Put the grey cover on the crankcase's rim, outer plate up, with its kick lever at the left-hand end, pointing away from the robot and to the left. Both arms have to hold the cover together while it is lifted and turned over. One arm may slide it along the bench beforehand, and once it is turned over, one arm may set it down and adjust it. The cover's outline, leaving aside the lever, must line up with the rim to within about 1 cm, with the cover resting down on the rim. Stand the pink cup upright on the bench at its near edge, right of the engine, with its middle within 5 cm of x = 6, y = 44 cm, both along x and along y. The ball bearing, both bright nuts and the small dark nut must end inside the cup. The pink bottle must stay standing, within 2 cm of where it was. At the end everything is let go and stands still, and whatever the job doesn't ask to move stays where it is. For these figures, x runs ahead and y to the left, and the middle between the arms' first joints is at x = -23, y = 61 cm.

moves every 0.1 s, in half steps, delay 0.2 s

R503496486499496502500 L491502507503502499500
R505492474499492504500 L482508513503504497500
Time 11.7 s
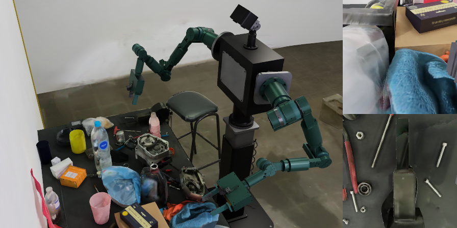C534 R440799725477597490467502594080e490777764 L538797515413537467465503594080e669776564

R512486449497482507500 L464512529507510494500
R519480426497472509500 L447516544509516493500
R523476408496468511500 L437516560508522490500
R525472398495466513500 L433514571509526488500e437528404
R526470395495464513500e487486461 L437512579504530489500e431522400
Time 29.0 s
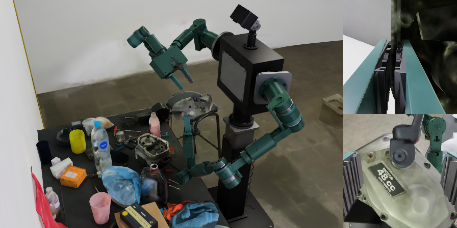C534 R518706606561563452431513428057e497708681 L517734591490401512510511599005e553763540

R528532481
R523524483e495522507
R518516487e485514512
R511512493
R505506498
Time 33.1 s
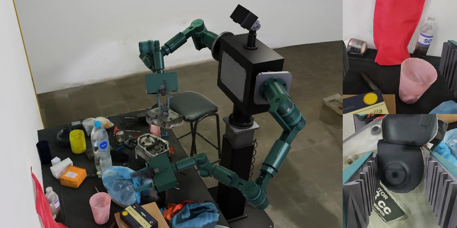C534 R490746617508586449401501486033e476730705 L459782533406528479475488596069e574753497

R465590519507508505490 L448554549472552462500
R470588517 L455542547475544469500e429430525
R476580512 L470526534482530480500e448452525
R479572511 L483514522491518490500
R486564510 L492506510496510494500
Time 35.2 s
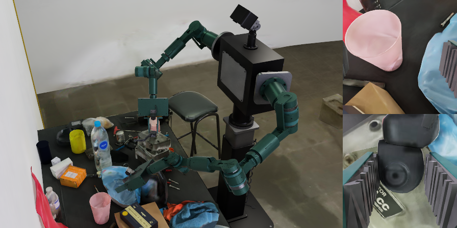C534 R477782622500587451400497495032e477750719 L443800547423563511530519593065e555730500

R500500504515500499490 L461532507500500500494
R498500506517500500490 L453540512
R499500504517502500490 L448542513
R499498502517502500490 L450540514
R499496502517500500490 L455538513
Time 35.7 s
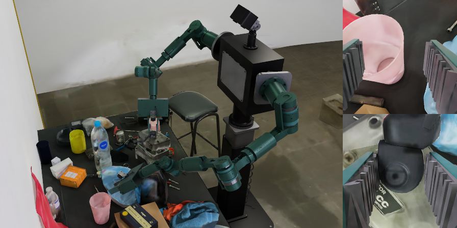C534 R476784624499593463400497495032e477745713 L433807548423563511530520593044e549733509

R501496503516500502490 L462532511
R500496500516500502490 L467526509
R500496500516500502490 L472522507
R500494500515500501490 L478518509
R501494498508498501490 L483510505
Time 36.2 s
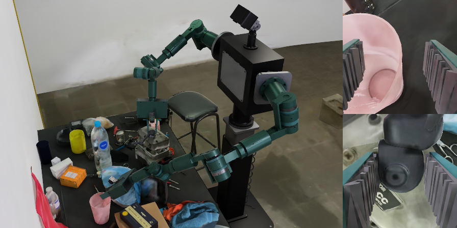C534 R475784626497598480400497497032e479737705 L422817550424563511530519593044e541736525

R501496498504498501490 L490506503
L495502502500500500460
L499500502500500500460
L500498500500500500466
L501500498500500500477
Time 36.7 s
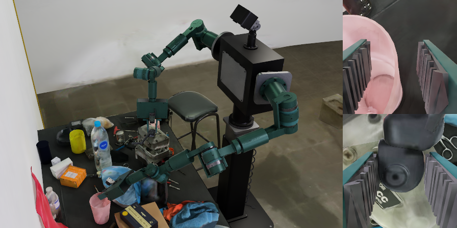C534 R475783626497599487400496496032e481733701 L419819551424563512530520593028e538736533

L501500498500500500489
L500500500500500500491
L498500499500500500491
L500500500500500500491
Le504508495
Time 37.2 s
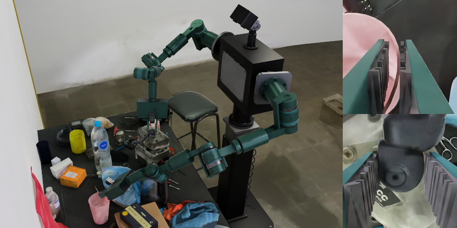C534 R475783626497599486400496496032e480733701 L419819551423563512530519593009e538736533

hold
hold
hold
hold
hold
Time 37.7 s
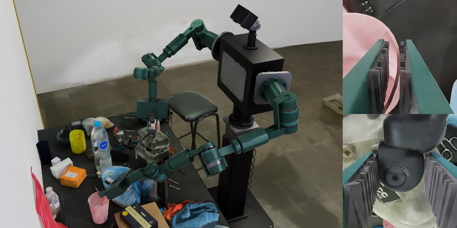C534 R475783626497599486400496496032e480733701 L419818551423563512530520593009e538735533

R499502502
R499502504500498500490
R502502507502494501490
R502504511502492501490 L500498500
R500506511503492499490 L503492499
R500508511503494499490 L504488500
R500510504504496501490 L506482500
R501510498506498500490 L508476501
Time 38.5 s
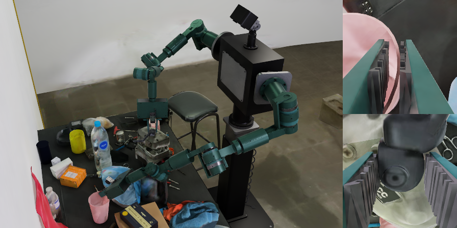C534 R475784628498599488401496490032e480733702 L419817551423563512530519593009e538735531

R501510496506498500490 L511470500
R500512494508500501490 L511466498
R500512494509500499490 L511460498
R500510494508500501490 L515460499
R500512494508500501490 L513466500
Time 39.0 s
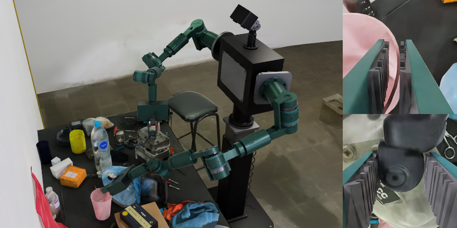C534 R475787627498600493401497488032e482731698 L423811552424564512530519593009e540732523

R500512494509500499490 L510470502
R500510494508500501490 L504478500
R502508494508500501490 L503488499e505502491
R501510496508500501490 L503496499e507508494
R501510496508500501490
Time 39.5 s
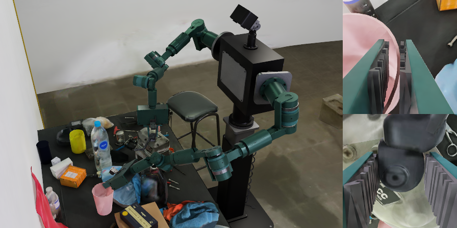C534 R475789625497600501401498488032e487725692 L425803552423563512530520593009e542727516

R501508496506500500490
R501508496506500500490
R500508496
R501506498
R500504500
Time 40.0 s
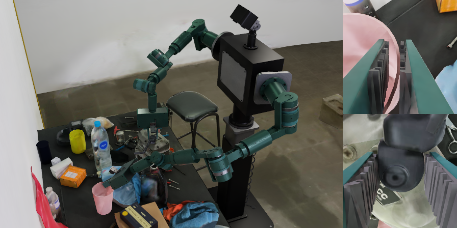C534 R475792624497600507401498488032e492720687 L425802552423563512530520593009e543728516

R499504502e504490495
Re504490495
Re507494494
Re508498495
Re509498493
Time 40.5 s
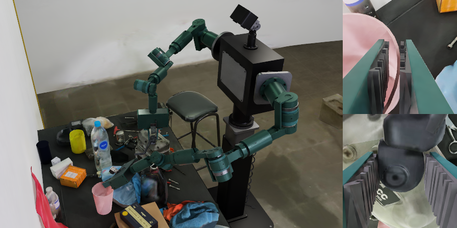C534 R476792624496600507401497488032e493718686 L425802552423563512530520593009e543728516

Re508496495
Re508496495
R500500500503500499521e507490494 L502488501
R500500500503500499521e507490494 L504476501
R500500500500502500517 L508448501
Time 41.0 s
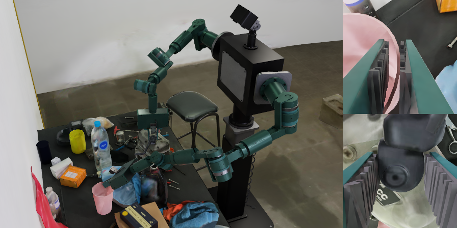C534 R476792624497600508401498488034e493718686 L425802552423563512530519593009e543727515

R500498500500500500506 L512426502
R501488503 L520408516
R501474503 L528394523e512450468
R496460511 L535394537e512456474
R493448519 L542398548
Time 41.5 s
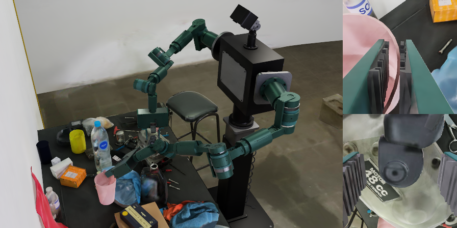C534 R476790624497600508401498487052e492717686 L430785554424564511530520593009e544717510

R480456542500504500494 L548406560
R469468561498506499494 L553414569
R453494585497516501500 L559424575499506502491
R444510599497524501500 L563430583499512502491e498476506
R442528604497530501500 L569438585500522500491e502482501
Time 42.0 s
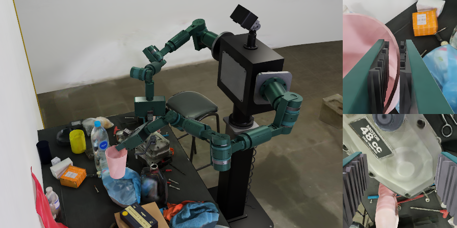C534 R471780634497600507400498491048e482721696 L443760570424563512531520593009e545705507

R440540604496538500500 L577446591500532500491
R442554600494544500500 L580454589502538501491
R442562598493546502500 L581460588502542501491
R446572595495548502500 L579468585500544500491
R449580592495550502500 L578474584500546500491e503498497
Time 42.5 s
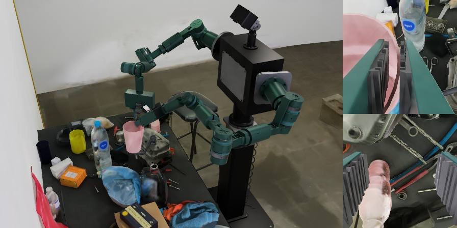C534 R456790662498600503403497525048e468737723 L463745594430563533555520581009e546698506

R453584587494546500500 L578484582501544498491e497510503
R455586581493544502500e520562584 L579492585501544498491
R458588574495538502500e527558572 L580502589501540498491
R463592572496532500500 L577508592503534499491
R465592560497526501500 L573520596500526500491e467530548
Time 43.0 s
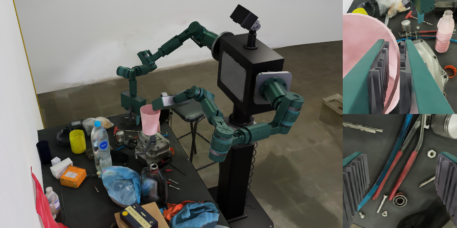C534 R444812685496600498423498563048e469753749 L485740618450564559584520551009e545697508

R469596555500518500500 L571528597500520500491e460544562
R480572535500510500500 L566544597501512498491
R488554521 L560552593500506500492
R490530511 L553564588
R494510504 L546574583e479592586
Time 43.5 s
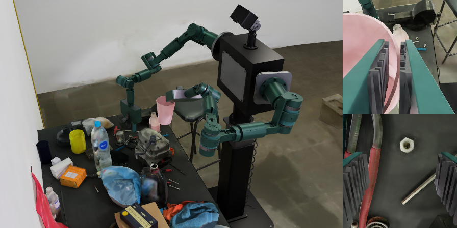C534 R438834698496600497435499576048e475762760 L504747644462563568592519534009e537705523

R496502500 L541586575e492606580
R496500500 L536594569
R494500500 L525600558
R494498500 L519604552
L512612549
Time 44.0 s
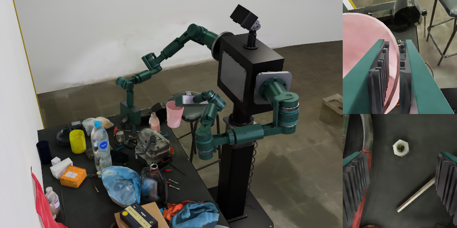C534 R437837699496600497435499576048e475763761 L514769664463563568593520532009e534728543

L505620544e543602539
L498616540e547594534
L495608537
L492588533
L488572532
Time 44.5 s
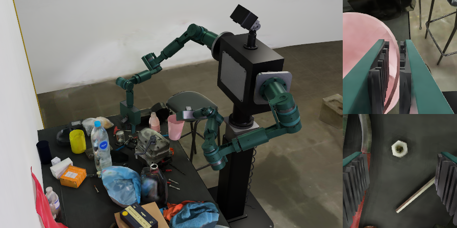C534 R437837699496600497435499576048e476763761 L515800676463563568593520532009e542751554

L490552526
L493540519
L496530511
L498524506
L501518503
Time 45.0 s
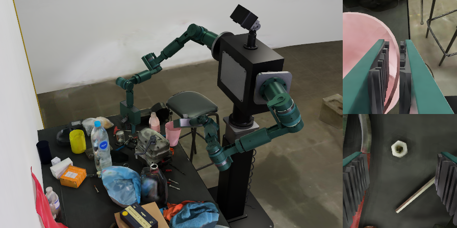C534 R437837699496600497435499576048e476763761 L511816682463563568593520532009e548759561

L502514501
L500510500
L500504500
L500502500500500500532
L500502500500500500532
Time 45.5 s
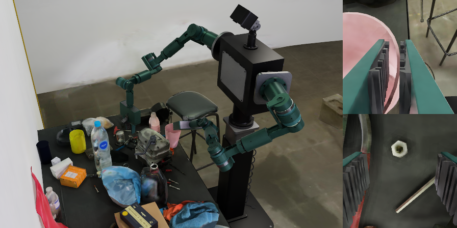C534 R437837699496600497435499576048e476763761 L511819683463563569593520532009e550761562

L500500500500500500524
L500500500500500500512
hold
hold
hold
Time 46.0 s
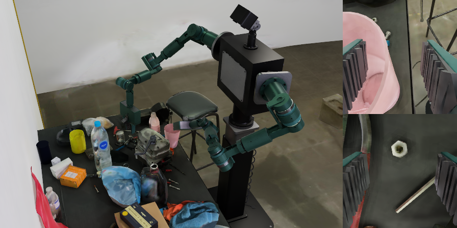C534 R437837699496600497435499576048e476763761 L511820683463563568593520532040e550761562

R499510497498500499495 L507490488
R497518497497500501495 L513480477
R495526496497502501490 L515470465
R495532496498502499490 L522460459
R499530497500500500490 L522460453
R501528498500500500490 L521462450
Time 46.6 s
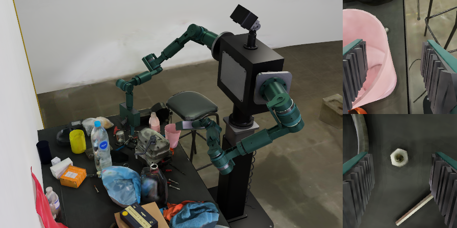C534 R436841698495600496436500577039e477764760 L515815678463563568593519532040e549761556

R503522499500500500493 L517468432
R500516500 L516474416
R500508500 L511480406
R498506499 L512482404e530500407
R498504499500498500495 L512482404e539498408
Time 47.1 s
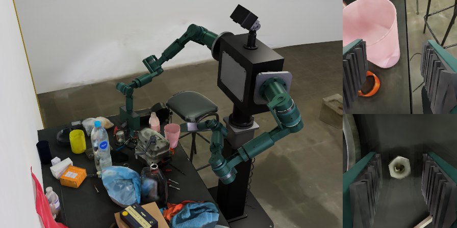C534 R436846698495600496436500577029e478765759 L521806660464563569593519532040e550758538

R500504500500498500495 L511482402
R502506501500498500490 L511482402
R500500500500500500490 L513480402
R506504502500498500490 L510484421
R504498501500498500491 L506490438e544490446
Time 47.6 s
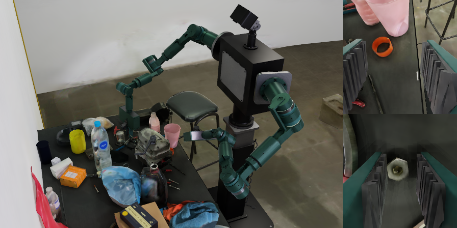C534 R435846698494600496436500577020e478765759 L525801634463563568593519532040e559754513

R504500501501500498492 L502496467e527502474
R502502501500500500495 L501500492
R500502500500500500495
R502500501500500500505
hold
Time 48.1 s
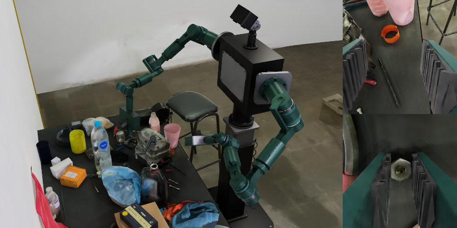C534 R435846698494600495436500577015e478765760 L525798623463563568593520532040e566751502

hold
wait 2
R500494500
R500488500
R502466501
R504446501
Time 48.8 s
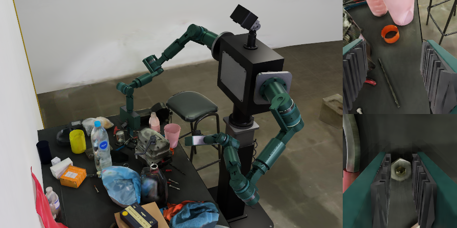C534 R436845698495600495435500576015e478765760 L525798623463563568593520532040e566751502

R514424507500508500500
R527408514500514500500
R548406520500520500500
R564410524500530500500
R581424524500538500500
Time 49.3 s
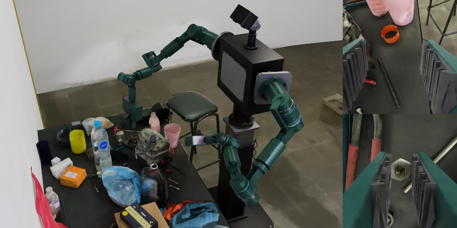C534 R442827700495600496442500581015e475762764 L525798624463563568593520532040e566751502

R594436522502542501500e522526499
R605454511502544501500e530540477
R611466494500546500500
R609480476500544500500
R607488459500544500500
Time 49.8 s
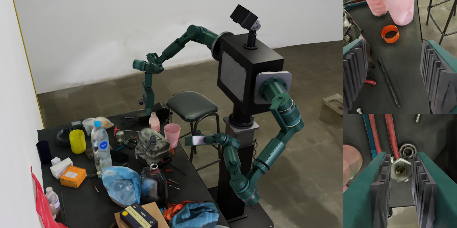C534 R466809705493600500479499598015e480766764 L525798624463563568593520532040e566751502

R599498441498540499500
R592506425498534499500
R577520418500528500500e547516415
R566532414500520500500e544508429
R545552431500510500500
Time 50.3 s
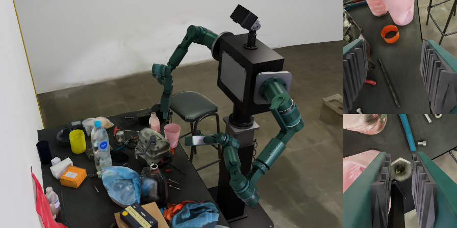C534 R493809691494600502518499598015e493777743 L525798624463563568593520532040e566751502

R530570449
R513578475
R505578491
R500558500
R499538502
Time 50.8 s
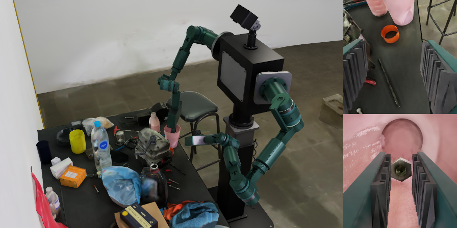C534 R502825676494600502525500597015e503781735 L525798624463563568593520532040e566751502

R500520500
R500508500
R500502500500502500514
R500500500500502500510
hold
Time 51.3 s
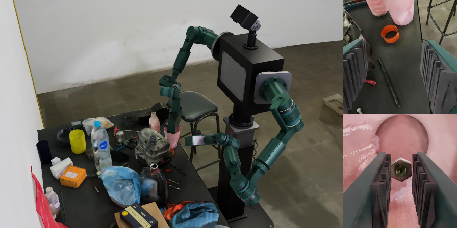C534 R502833677494600502525499597019e505783738 L525798624463563568593520532040e566751502

hold
hold
hold
hold
R500486500
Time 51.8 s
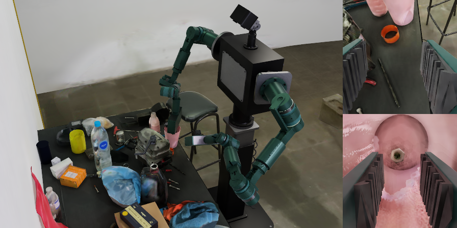C534 R502833677494600503525499597026e505782738 L525798624463563568593520532040e566751502

R500474500
R498446499
R499420502
R490410522499506502528
R481408540499512502528
R460432575498530499519
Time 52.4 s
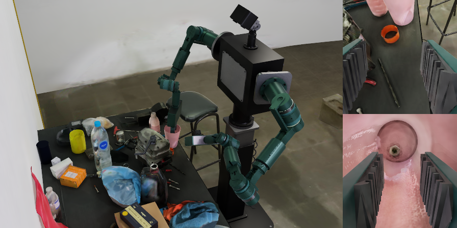C534 R502819678494600503527499596030e502780736 L525798624463563568593520532040e566751502

R439458606500550500508
R418508612502570501500
R401548606500582500500e490514618
R398590584500578500500e509516608
R400618557502570501500
